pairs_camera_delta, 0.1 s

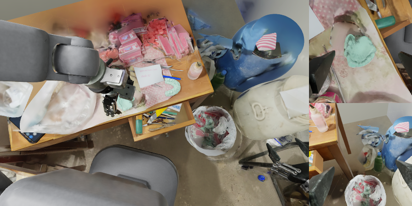R 381 116 591, -14 -65 75, 99 -16 4, 88. L -108 -8 706, 21 28 93, -24 94 -23, 88. Camera 769, 0 -21 -98

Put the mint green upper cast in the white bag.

L: position x=-12 y=-5 z=+9 rotation rx=+2.1 ry=-3.7 rz=+0.9
